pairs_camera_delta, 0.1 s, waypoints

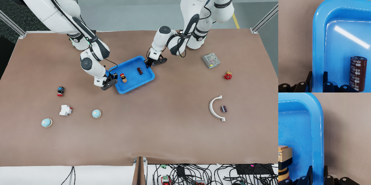R -203 -90 986, 24 19 95, -84 52 11, 20. L 80 -224 1026, -22 44 87, -86 33 -39, 19. Camera 938, -2 -34 -94

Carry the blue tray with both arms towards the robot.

R: position x=+4 y=+20 z=+13 rotation rx=-0.8 ry=-0.2 rz=-0.1 grip=-20 | L: position x=-5 y=+14 z=+15 rotation rx=-0.4 ry=+0.1 rz=-1.3 grip=-19
